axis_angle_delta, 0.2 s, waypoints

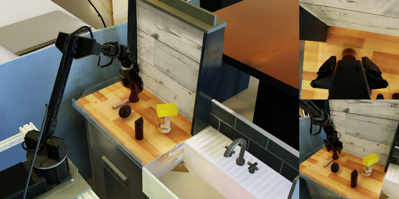R 402 208 59, 24 4 -97, 20 -98 1, 56. Camera -210 -691 826, 48 63 -60, 80 -60 0

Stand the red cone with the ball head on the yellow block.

position: 0.1 0.0 0.1; rotation: 0.22 -0.58 0.78 0.6; gripper: 1.9
